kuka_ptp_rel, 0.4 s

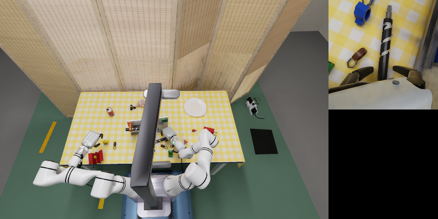R joints 58 -92 0 -96 -37 62 -29, 393 -75 50, -8 38 -92, 92 39 8, 36, tips -7 71 134, -6 129 141, -14 89 85, -32 88 81, -51 93 79. L joints -16 -51 2 -93 101 73 1, 330 374 193, 19 -32 -93, 87 -38 31, 33, tips 13 68 134, 16 123 141, 20 86 84, 37 87 77, 56 94 73. Camera -163 -44 1365, 53 -3 -85, -5 -100 1

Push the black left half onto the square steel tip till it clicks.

R: PTP_REL {A1 -4.82, A2 -7.05, A3 -4.03, A4 8.54, A5 -12.69, A6 7.32, A7 0.77}
R: GRIP(41.7)
L: GRIP(37.5)
